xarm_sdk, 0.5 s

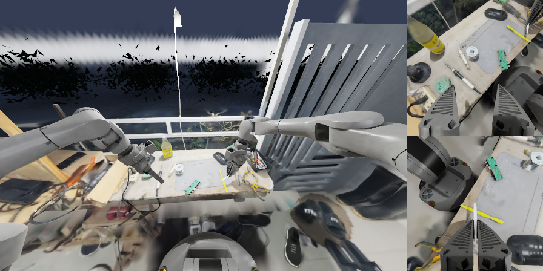R 521 -134 62, -15 22 -96, 83 55 0, 8. L 458 296 136, 24 -20 -95, -65 -76 0, 119. Base. Camera 45 27 666, 84 1 -54, 1 -100 0
right.set_servo_cartesian([521.1, -134.5, 62.0, -179.7, -15.4, 123.5])
right.set_gripper_position(56)
left.set_servo_cartesian([457.5, 296.2, 136.1, -179.8, -17.9, -40.2])
left.set_gripper_position(844)
base.move(0.0, 0.0, 0.0)

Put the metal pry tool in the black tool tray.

right.set_servo_cartesian([522.1, -136.1, 81.8, -179.8, -15.3, 123.4])
right.set_gripper_position(0)
left.set_servo_cartesian([457.3, 296.0, 136.0, -179.9, -17.9, -40.2])
